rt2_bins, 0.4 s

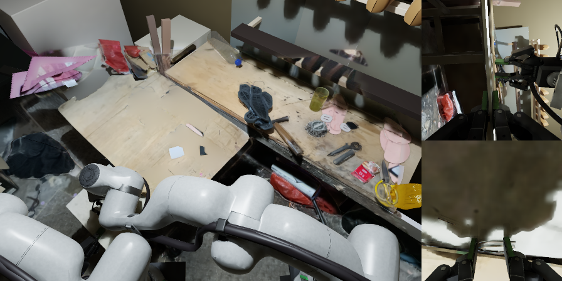R 334 389 10, 14 -6 -99, 46 89 1, 35. L 195 501 -22, 85 -53 4, -3 3 100, 4. Camera -1 52 1046, 48 1 -88, -3 -100 -2

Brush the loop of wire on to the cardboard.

0 128 129 136 128 128 128 150 128 128 128 128 128 128 255
